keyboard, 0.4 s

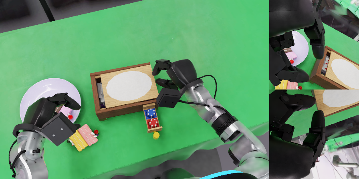R 73 671 337, -55 78 31, -39 -57 72, 12, tips 16 73 128, 15 92 124, -32 41 64. L -152 586 180, 63 76 16, 5 17 -98, 34, tips 4 -63 123, 4 -106 131, -39 -44 57. Camera 771, 0 92 40, 100 0 0

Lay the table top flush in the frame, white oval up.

R> a14 s3 x4 L> z6
